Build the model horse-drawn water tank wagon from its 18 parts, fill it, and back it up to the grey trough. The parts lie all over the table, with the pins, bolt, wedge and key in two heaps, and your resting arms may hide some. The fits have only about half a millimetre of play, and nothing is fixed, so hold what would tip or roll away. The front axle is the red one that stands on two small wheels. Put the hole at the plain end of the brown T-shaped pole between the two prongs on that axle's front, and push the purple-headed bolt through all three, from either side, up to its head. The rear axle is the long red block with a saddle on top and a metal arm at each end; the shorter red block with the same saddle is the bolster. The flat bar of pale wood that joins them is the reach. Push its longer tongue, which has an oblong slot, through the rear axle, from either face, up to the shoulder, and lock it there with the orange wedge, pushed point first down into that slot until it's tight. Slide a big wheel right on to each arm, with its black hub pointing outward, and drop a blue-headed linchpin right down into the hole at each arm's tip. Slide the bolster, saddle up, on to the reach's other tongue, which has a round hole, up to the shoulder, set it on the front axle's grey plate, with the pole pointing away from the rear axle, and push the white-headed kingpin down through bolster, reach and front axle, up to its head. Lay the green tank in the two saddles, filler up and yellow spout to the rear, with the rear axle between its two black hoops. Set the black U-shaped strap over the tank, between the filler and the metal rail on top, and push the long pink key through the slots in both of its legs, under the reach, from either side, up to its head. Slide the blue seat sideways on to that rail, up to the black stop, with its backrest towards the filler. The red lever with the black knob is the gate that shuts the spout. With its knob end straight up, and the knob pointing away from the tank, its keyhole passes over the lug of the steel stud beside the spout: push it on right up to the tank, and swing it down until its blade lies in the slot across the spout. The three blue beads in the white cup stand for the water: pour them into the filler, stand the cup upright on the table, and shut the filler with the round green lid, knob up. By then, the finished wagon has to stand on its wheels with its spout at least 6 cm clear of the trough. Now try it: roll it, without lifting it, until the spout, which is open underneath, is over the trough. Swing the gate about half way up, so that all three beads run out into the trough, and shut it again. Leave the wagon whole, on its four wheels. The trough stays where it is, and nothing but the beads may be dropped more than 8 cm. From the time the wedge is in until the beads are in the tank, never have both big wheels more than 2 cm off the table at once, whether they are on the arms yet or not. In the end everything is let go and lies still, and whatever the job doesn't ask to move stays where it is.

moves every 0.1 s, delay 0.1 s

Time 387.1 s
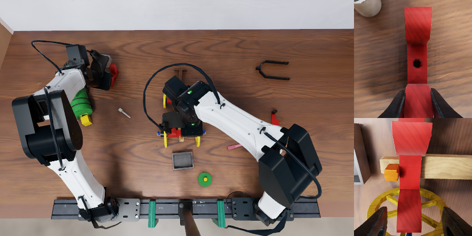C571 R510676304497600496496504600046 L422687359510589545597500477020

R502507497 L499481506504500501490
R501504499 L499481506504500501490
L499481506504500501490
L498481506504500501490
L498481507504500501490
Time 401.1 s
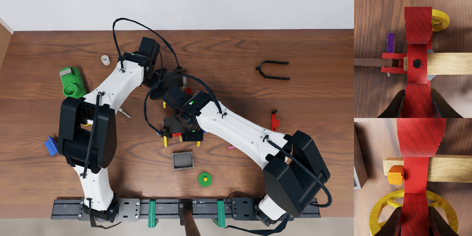C571 R510677303497600504497496600020 L491674342548587510505509401020

L501503499
L501502499
L500502499
L500502499
L501502499
L501502499
L500502499
L500502499
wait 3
R500500498499500500490 L500502498
R500500496498500500490 L500502497498500500490
R500500495497500500490 L501503496
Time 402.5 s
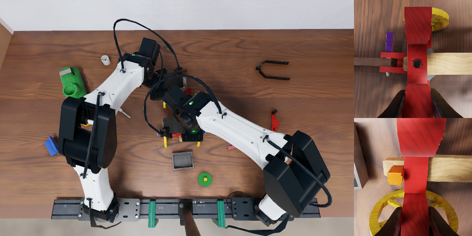C571 R510677303497600503497496600020 L491675341548587510505509400020

R500500495497500500490 L501503496497500500490
R500500496497500500490 L501503496497500500490
R500500497 L500502498
R499500498
hold
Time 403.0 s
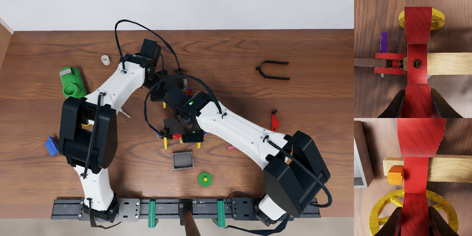C571 R510677301497600502497498600020 L491675340547588509504507400020

hold
hold
hold
hold
R499500501498501500490 L500502501
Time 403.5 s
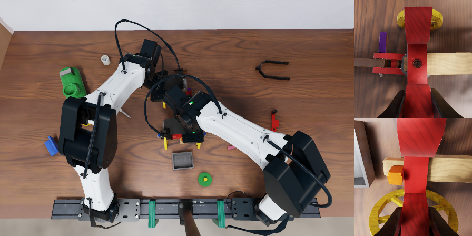C571 R510677301497600501497499600020 L491675340548588508504507400020

R500500502 L500502501498500499490
R499500503497500500490 L499504503
R498500504497500500490 L497504506498499500490
R498500506 L497500508
R498500506 L498498508500499500490
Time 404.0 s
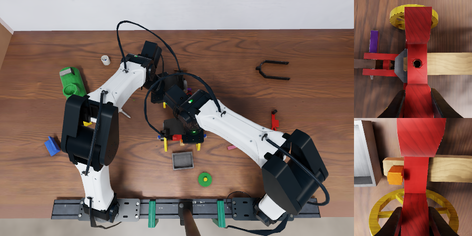C571 R510677300498600496498504600020 L492677339548588503504502400020

R498500506 L498499507
R498500506 L498499506
R498500505 L498499505
R499500503 L498498505
R499500502 L498498505
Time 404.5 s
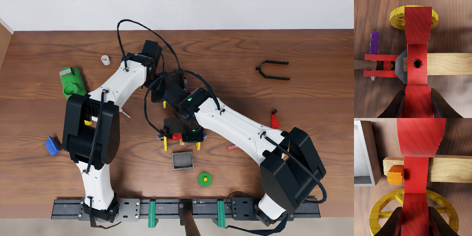C571 R510677300498600495498505600020 L492677339548588503504501400020

R499500502 L498499505
L498499505
L498499504
L498499503
L498499503
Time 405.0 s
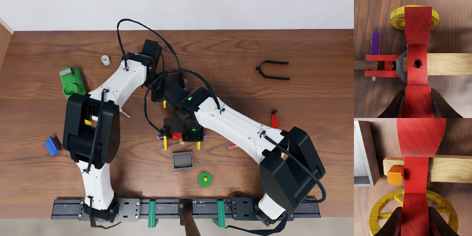C571 R510677301498600495497505600020 L492677340548588503505501400020

L498499502
L499499502
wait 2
R500500499502500500490 L501497500502501500490
R499500498504500500490 L503496498503501500490
R500500499504500500490 L503495498504501500490
R501500497503500500490 L503494496504501500490
R501500495 L502495493
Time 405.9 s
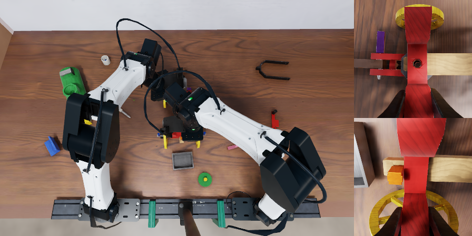C571 R510677302497600498498502600020 L492677341548587505505503400020

R501500494 L502495492
R501500495 L501495492
R502500496 L502495493
R502500498 L500496495
R502500500 L497496498501499501490
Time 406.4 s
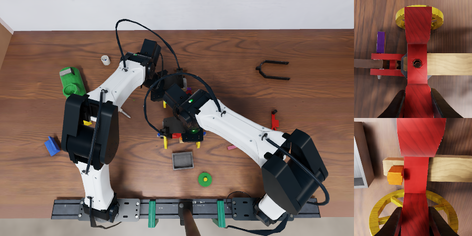C571 R510677302497600500497500600020 L491677341548587506505504400020

R501500501 L497497500
L498497500
L499497499
L499497499
L499497499
L499497499
L499497499
L499497499
R500500500498499500490 L499498500
L500500500499499500490
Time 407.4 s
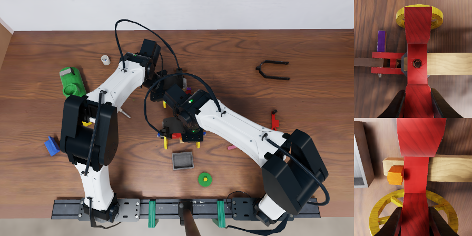C571 R510677302497600500496500600020 L491676341548588507505505400020

R499500502497499500490 L500502500498500500490
R499500503497500500490 L500503500497500499490
R499500502497500500490 L501503502
L502504502497500499490
L502503503497500498490
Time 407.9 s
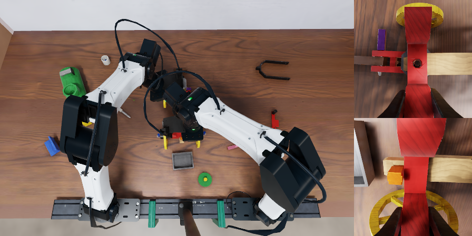C571 R510677302498600497495502600020 L491676340547588507506505400020

L502503503497500498490
L503504503498501498490
L503504503498501497490
L504503503498501497490
L504503502498501497490
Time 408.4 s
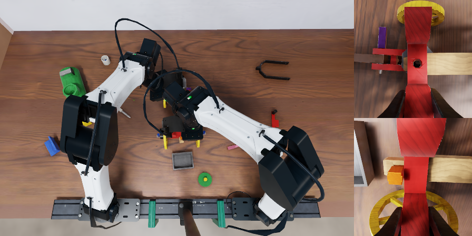C571 R510677302498600497495503600020 L490676341546588506507504400020

L503503501498501498490
L502503500
L502502500
L501502499
hold
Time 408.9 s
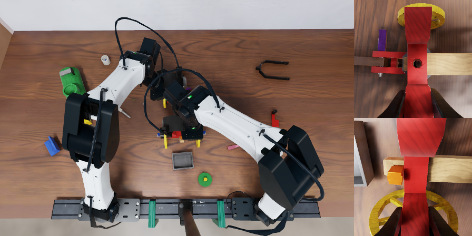C571 R510678302498600497496503600020 L491677341548588505506502400020

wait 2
R500500499502500500490 L502499499501500500490
R499500499503500500490 L503497498503501500490
R501500498 L502497497
R501500497 L501496497
R501500497 L500497497
R501500497 L500497497
R501500497 L499497497
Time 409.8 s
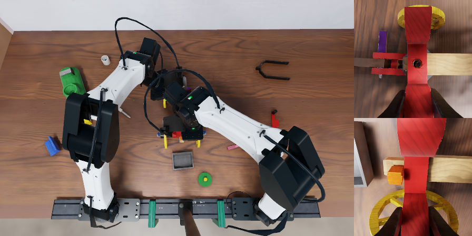C571 R510677302497600498497502600020 L491677341549587505506502400020

R501500496 L499497497
R501500496 L499496497
R501500497 L500495497
L500495498
L500496499
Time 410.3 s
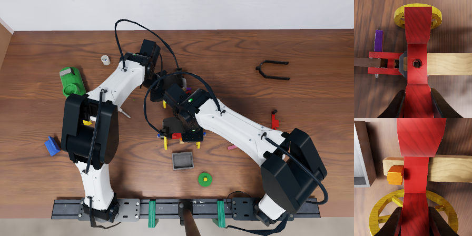C571 R510677301497600498496502600020 L491677340549587505506502400020

L500497499
L500497499
L500497500
L500498500
R501500501499500500490
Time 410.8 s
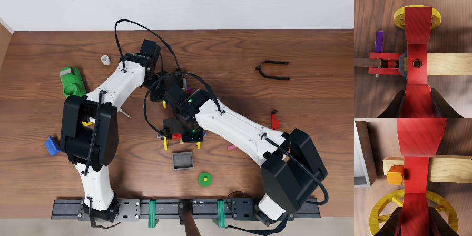C571 R510677301498600498496502600020 L491676340548587506505504400020

R501500501498500500490
R501500502497500500490 L498500501
R500500502496500500490 L497501502499499500490
R499500503497500500490 L497502502498499500490
R499500503 L497503502497499500490
R499500503 L498504503497499500490
R499500504 L498504505497499499490
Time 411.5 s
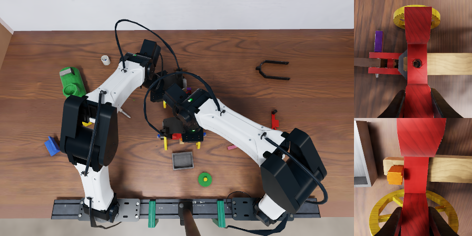C571 R510677301498600497496503600020 L491676340548588506505504400020

R499500504 L499503505
R500500503 L500503505
R500500502 L501503504497500498490
R500500502 L501502504497500498490
L502502503498500498490
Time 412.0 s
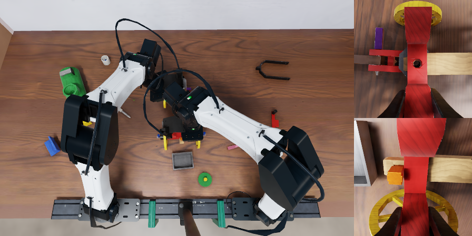C571 R510677302498600495495504600020 L491677340547588505506502400020

L502501502
hold
hold
hold
hold
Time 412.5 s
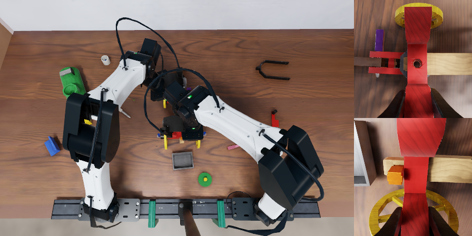C571 R510678302498600495496505600020 L491677341548588504506501400020

hold
hold
R499500500500500500532 L500501500500500500530
R499500500500500501531 L500501500500500500530
R499499500500500501520 L498502500500500501519
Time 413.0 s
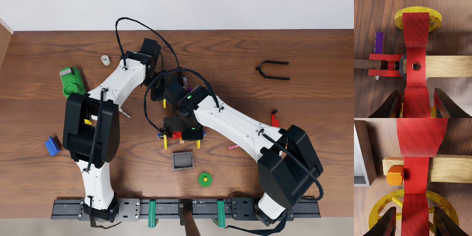C571 R510679302499600495496505600050 L492676340551586503505500400048

R499496500 L496504501
R499496500 L495504502501500503500
R499496500 L495504502501500503500
R499496500 L495504501501499503500
R499496500 L496503501
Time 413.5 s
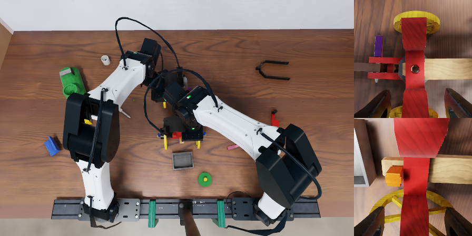C571 R510679302499600494496505600050 L492677340550587503505501400048

R499496500 L497503499
R499496500 L498502499
R499491500 L497496499
R500485500 L497490499
R500476501501502501500 L493483500501500501500
